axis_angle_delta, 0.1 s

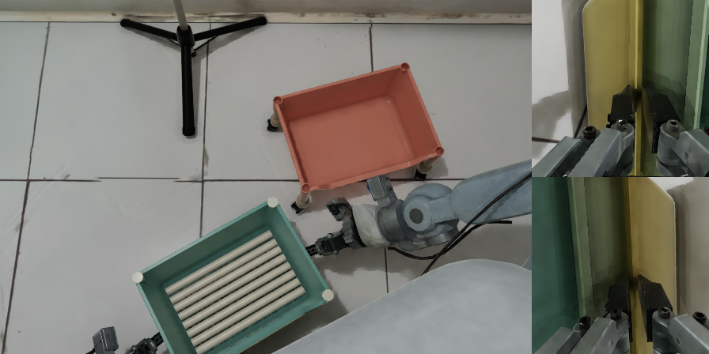R 231 -102 108, 17 74 -65, 4 -67 -74, 8. L 212 204 107, 25 -71 -66, 4 -68 74, 9. Camera 116 35 1197, 26 -13 -96, -44 -90 0

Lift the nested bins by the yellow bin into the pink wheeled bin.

right position: -0.3 0.5 1.1; rotation: 0.93 0.33 0.14 0.7; gripper: 0.0
left position: -0.2 -0.6 1.1; rotation: -0.97 0.21 -0.12 0.7; gripper: 0.0
